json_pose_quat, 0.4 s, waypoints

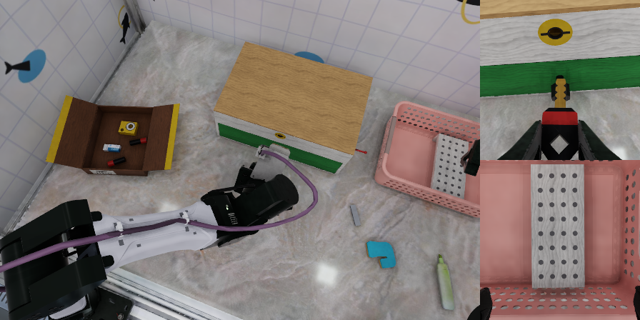R 535 -392 167, 40 -2 -92, 1 -100 2, 90. L 404 30 102, 83 -1 -56, -4 -100 -4, 23. Camera 144 0 753, 36 14 -92, 35 -94 0
{"right": {"position": [0.535, -0.392, 0.167], "rotation": [0.011, 0.979, 0.005, 0.204], "gripper": 0.090}, "left": {"position": [0.404, 0.030, 0.102], "rotation": [0.010, -0.882, 0.026, -0.471], "gripper": 0.023}}

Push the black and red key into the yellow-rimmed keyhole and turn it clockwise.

{"right": {"position": [0.535, -0.392, 0.166], "rotation": [0.010, 0.979, 0.005, 0.203]}, "left": {"position": [0.417, 0.028, 0.122], "rotation": [0.002, -0.867, 0.006, -0.498], "gripper": 0.012}}
